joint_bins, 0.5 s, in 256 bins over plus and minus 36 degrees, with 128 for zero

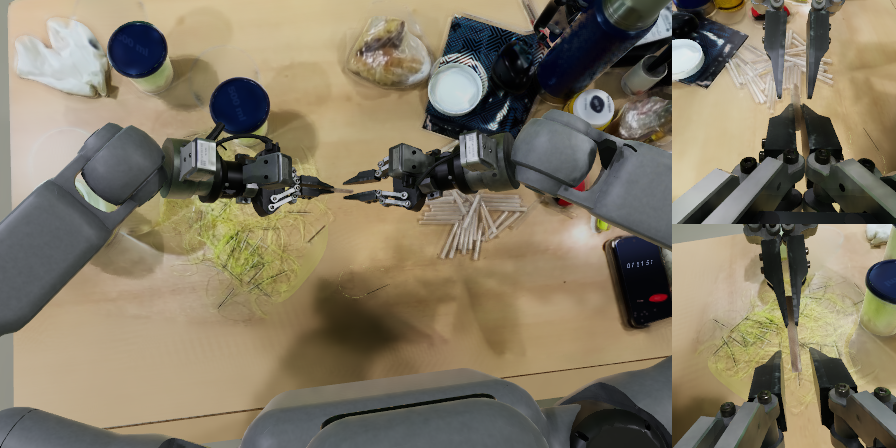R joints -148 -20 108 122 67 -19 -32, 357 -4 197, 7 83 -56, 100 -9 0, 20. L joints 152 25 -115 -114 -62 14 49, 359 27 207, -7 -84 -54, -100 9 0, 6. Camera 166 41 1046, 17 -2 -99, -13 -99 0

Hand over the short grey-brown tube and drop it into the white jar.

132 133 130 129 129 126 121 122 128 128 128 128 128 128 128 0
